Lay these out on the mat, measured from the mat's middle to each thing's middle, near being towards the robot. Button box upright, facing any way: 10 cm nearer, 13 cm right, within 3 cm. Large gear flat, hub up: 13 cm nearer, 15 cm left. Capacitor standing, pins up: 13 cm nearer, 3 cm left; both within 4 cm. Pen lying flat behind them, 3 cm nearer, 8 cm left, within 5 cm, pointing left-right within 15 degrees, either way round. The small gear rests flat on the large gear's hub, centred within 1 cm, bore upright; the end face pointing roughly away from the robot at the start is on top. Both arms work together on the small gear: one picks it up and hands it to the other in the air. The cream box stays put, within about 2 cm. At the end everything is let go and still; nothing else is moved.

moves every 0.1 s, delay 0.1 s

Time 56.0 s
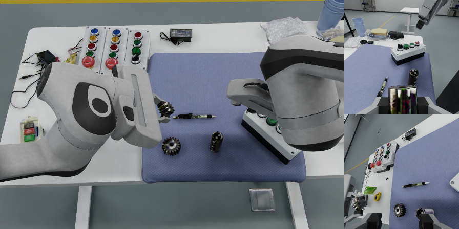C559 R535662352441569542577564501041e583555248 L497672355578561511516498401026e408583262

R459489503511509509500 L531489498503514491490e489522518
R456493510511507507500 L533496500503509493490
R460500516508504505500 L532502501502506495490
R465507521505502502500 L529505503502504496490
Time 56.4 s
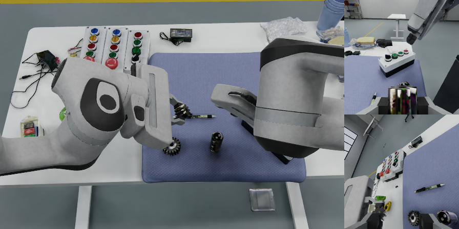C559 R526660351441561553572570500041e581556249 L505671352582557504506498400026e406587266

R476507520503500501500 L518503506502502497490
R484505517 L508500508502501497490
R489501514 L501497509502500497490e494510504
R492497511 L498496509502499497490
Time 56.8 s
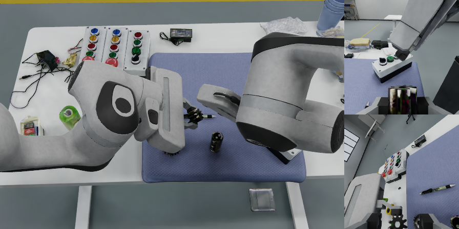C559 R520663353440560554571570500041e579557255 L511673352582557501503498400026e407589271

R493495510503500500500 L499495509502499497490
R494494509503500500500 L499495508502499497490
R495496507 L500495506
R496498505 L500497504
